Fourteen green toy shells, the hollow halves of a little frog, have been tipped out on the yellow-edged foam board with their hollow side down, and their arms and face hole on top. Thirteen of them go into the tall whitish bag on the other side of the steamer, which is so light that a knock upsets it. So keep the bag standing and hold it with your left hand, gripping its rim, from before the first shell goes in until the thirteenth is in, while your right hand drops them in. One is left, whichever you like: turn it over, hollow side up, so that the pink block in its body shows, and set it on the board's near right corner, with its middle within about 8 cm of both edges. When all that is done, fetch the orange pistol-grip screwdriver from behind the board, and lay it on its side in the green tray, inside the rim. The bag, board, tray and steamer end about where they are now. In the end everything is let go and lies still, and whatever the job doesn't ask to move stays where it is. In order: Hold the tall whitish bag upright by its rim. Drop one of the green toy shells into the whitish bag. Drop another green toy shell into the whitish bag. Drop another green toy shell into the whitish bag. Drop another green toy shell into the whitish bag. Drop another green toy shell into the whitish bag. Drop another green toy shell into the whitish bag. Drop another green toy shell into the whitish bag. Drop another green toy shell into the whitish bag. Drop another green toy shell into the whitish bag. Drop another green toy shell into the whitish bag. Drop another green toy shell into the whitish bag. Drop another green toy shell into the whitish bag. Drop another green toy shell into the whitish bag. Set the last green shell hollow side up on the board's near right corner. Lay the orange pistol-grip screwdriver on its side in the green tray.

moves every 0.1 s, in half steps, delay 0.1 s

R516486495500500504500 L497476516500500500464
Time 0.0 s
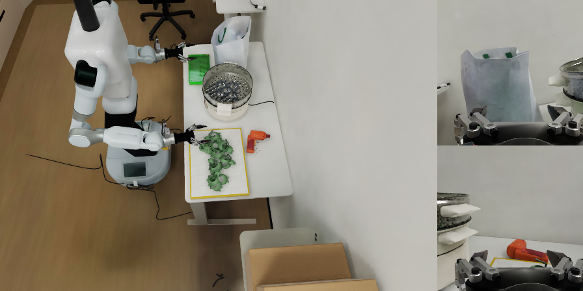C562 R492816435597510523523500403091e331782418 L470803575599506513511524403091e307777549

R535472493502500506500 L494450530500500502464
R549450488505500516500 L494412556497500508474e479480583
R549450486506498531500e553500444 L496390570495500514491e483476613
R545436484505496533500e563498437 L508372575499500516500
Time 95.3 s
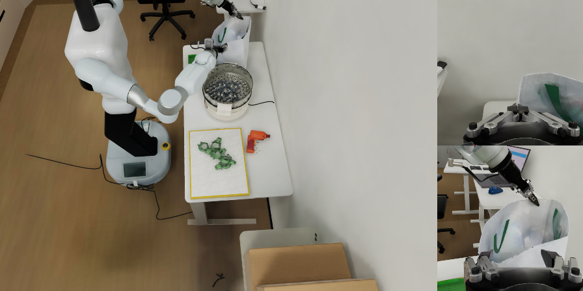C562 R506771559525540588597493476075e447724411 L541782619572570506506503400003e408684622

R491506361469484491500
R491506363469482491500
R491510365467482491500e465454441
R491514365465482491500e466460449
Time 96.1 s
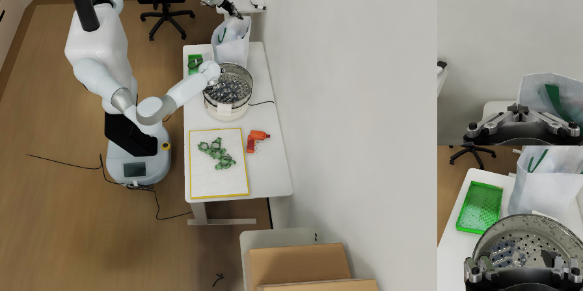C562 R497779507506576565597480514075e435706389 L541782619572570506506503400003e408684622

R486528378465478491500e476482476
R488532377465480491500e474492474
R481538382466478493500
R481542382466478493500
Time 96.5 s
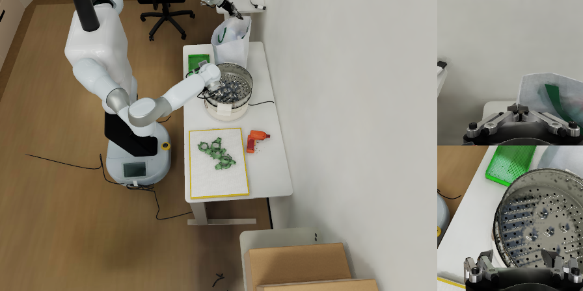C562 R494786482502590544592481535075e431701384 L541782619572570506506503400003e408684622

R479548384468480493500
R479552384468480495500
R477560386470482496500
R479564390470482496500
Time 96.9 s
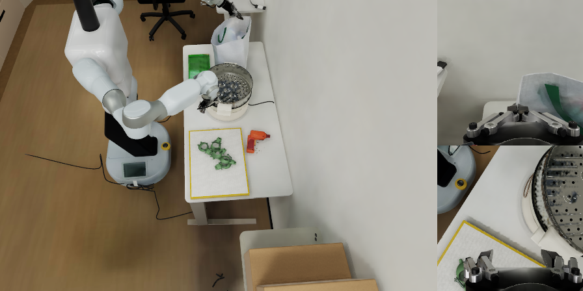C562 R490797458501598521584488553075e426700381 L541782619572570506506503400003e408684622

R476576394472484496500
R476584400476484496500e480526480
R475596412480486498500e485534485
R474604422482490501500
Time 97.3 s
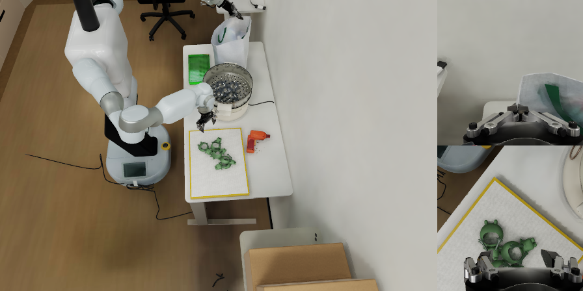C562 R488812437504600502576495565075e423702377 L541782619572570506506503400003e408684622

R478590446490494501500
R483572465
R491538481
R493516491
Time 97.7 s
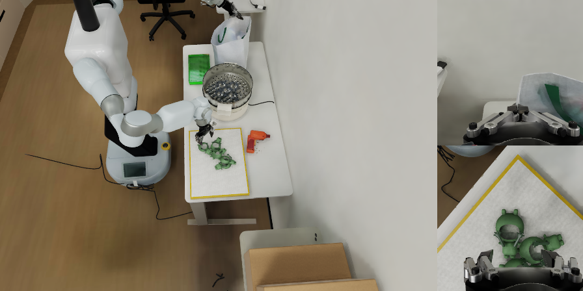C562 R485827427505600496573499568075e422707376 L541782619572570506506503400003e408684622

hold
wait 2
R483516507504500498500
R467532513508500497500
R463554509508500497500
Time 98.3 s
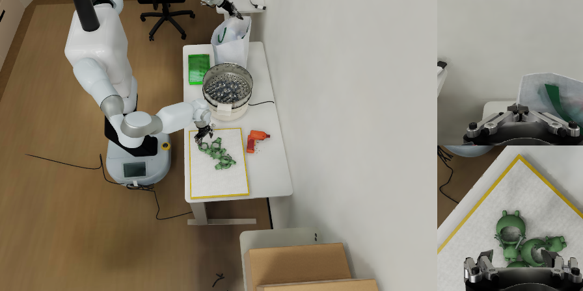C562 R483830428506600498573497568075e422708376 L541782619572570506506503400003e408684622

R474568504508502499500
R482564501
R492554495
R498538500
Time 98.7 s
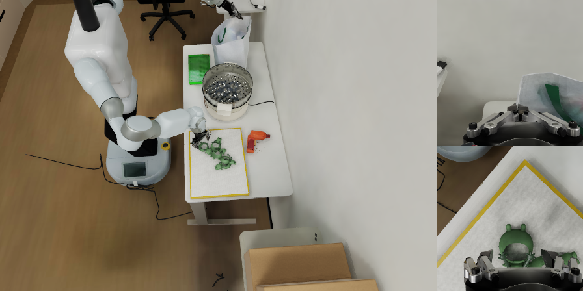C562 R480842429507600503574492567075e421712375 L541782619572570506506503400003e408684622

R498530500
R500518500498500500460
R500508500498500500460
R500502502500500500460e496508498
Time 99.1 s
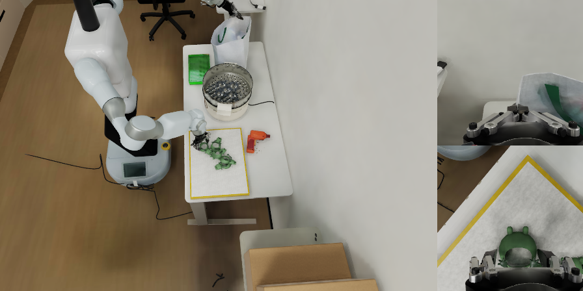C562 R480846429507600503574493567061e422714377 L541782619572570506506503400003e408684622

R500502500500500500460e494508496
R490488497500500500460
R482472497500500500460
R480448502
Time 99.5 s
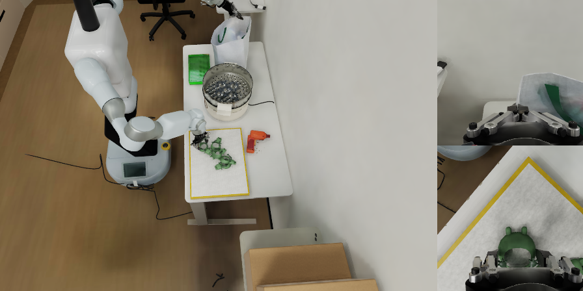C562 R478845429507600502573493568058e421714376 L541782619572570506506503400003e408684622

R482430505
R491414513
R499406518
R509418519
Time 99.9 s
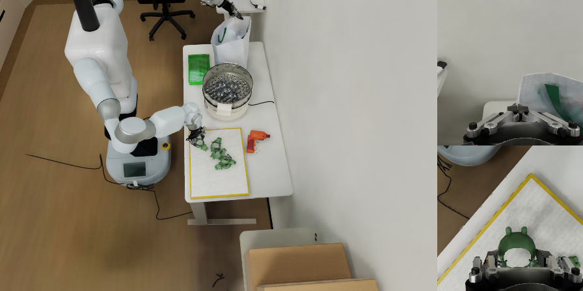C562 R474829431506600502573494568058e415710371 L541782619572570506506503400003e408684622

R513434517e487496491
R509462511e492504495
R504486506
hold
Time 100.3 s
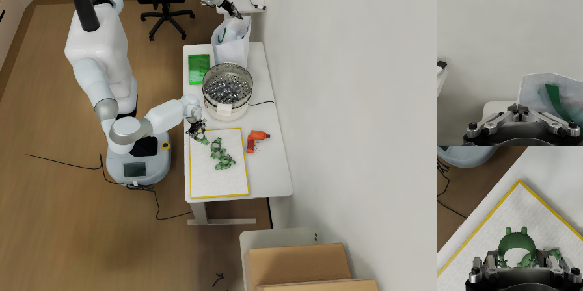C562 R476821433507600503573493568058e413708370 L541782619572570506506503400003e408684622

hold
hold
hold
hold
hold
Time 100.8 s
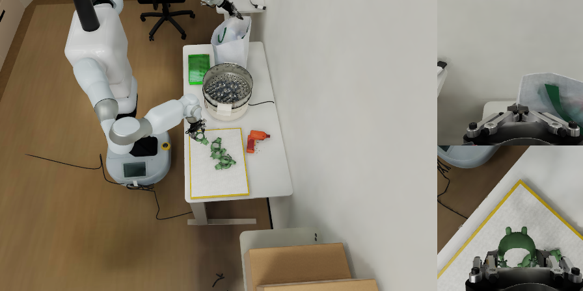C562 R475821433507600503573493568058e413708370 L541782619572570506506503400003e408684622

R504472520
R509444541504502500490
R522416578514506501490
R527404592522510502490
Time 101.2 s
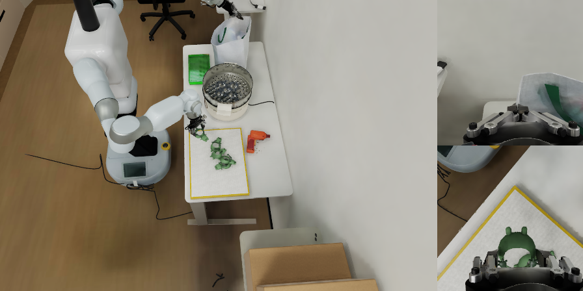C562 R475814438506600505575493566058e414707371 L541782619572570506506503400003e408684622

R534406605528512502490
R534414605530514504490
R531422609532516505490
R531428613534518505490
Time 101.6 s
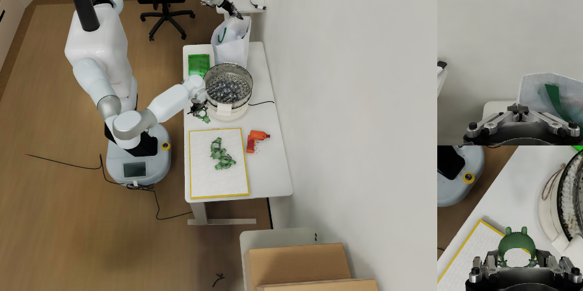C562 R480796459503597524582483555058e419705374 L541782619572570506506503400003e408684622

R531436615536520507490
R531442617538520507490e528528520
R529448617537520509490e526538520
R524452620541520509490
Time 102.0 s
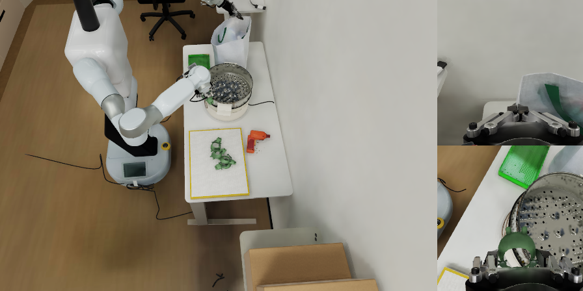C562 R486782483504587548590475536058e424707378 L541782619572570506506503400003e408684622

R524458622541520509490
R523462618541522511490
R522466620541522511490
R520468622539520511490
